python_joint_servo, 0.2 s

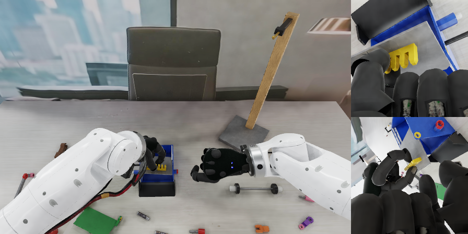R joints -59 -39 33 -86 -114 -24 -58, 403 -95 135, 21 37 -91, -6 -92 -39, 14, tips -13 -137 189, -5 -154 187, -19 -117 104, -8 -115 99, 5 -116 88. L joints 65 -63 -44 -98 54 15 -52, 442 31 95, -32 -41 -86, 93 4 -37, 4, tips -8 150 193, -7 157 185, -13 122 113, 1 121 103, 13 122 90. Camera 90 -16 695, 69 -1 -73, -2 -100 0
right.servo_j([-1.033, -0.688, 0.581, -1.494, -1.991, -0.419, -1.016])
right.gripper.move(0.014)
right.move_thumb(-0.013, -0.137, 0.189)
right.move_index(-0.005, -0.154, 0.187)
right.move_middle(-0.019, -0.117, 0.104)
right.move_ring(-0.008, -0.115, 0.099)
right.move_little(0.005, -0.116, 0.088)
left.servo_j([1.133, -1.102, -0.774, -1.702, 0.934, 0.262, -0.913])
left.gripper.move(0.004)
left.move_thumb(-0.008, 0.150, 0.193)
left.move_index(-0.007, 0.157, 0.185)
left.move_middle(-0.013, 0.122, 0.113)
left.move_ring(0.001, 0.121, 0.103)
left.move_little(0.013, 0.122, 0.090)

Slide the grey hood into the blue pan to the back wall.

right.gripper.move(0.016)
right.move_thumb(-0.012, -0.137, 0.188)
right.move_ring(-0.009, -0.115, 0.098)
left.servo_j([1.143, -1.098, -0.777, -1.717, 0.933, 0.276, -0.911])
left.gripper.move(0.000)
left.move_index(-0.007, 0.157, 0.186)
